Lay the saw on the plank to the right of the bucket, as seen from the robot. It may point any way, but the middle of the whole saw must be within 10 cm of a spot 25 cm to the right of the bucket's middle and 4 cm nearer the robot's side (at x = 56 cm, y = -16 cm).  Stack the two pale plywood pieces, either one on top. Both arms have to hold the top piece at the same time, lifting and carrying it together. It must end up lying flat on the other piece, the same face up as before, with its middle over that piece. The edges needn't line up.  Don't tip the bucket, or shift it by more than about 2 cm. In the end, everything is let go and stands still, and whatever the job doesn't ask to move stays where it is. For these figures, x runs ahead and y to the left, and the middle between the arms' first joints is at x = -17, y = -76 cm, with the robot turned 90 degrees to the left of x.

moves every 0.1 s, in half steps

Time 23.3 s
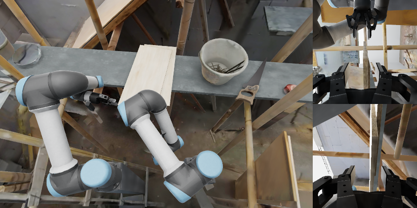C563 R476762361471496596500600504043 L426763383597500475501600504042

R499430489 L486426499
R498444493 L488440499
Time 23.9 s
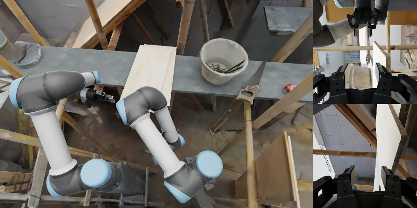C563 R475753360470496595500600504043 L425754383597500475501600504042

L498496499
L497498500
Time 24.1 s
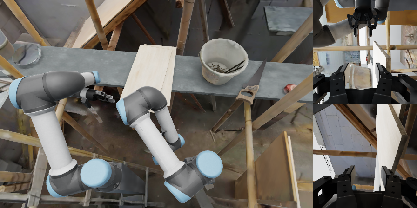C563 R475753360470496595500600504043 L424753383597500475501600504042

hold
hold
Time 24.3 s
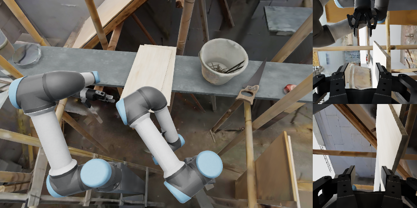C563 R476753360470496595500600504043 L424753383597500475501600504042

hold
hold
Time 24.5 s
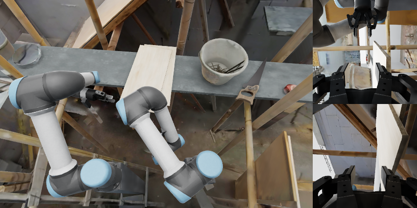C563 R476753360470496595500600504043 L424753383597500475501600504042

hold
hold
